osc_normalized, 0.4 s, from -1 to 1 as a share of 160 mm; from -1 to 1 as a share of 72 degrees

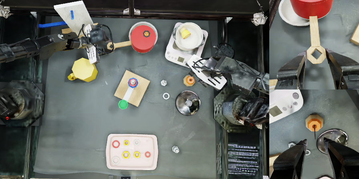R 124 -272 100, 1 0 -100, -63 -77 0, 31. L 256 83 65, 16 -75 -65, -98 -20 0, 36. Camera 3 -17 860, 9 -1 -100, 3 -100 1

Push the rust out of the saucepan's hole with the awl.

[0.001, 0.001, -0.091, 0.000, 0.000, 0.000, 0.25, 0.000, 0.000, 0.000, 0.000, 0.000, 0.000, 1.00]
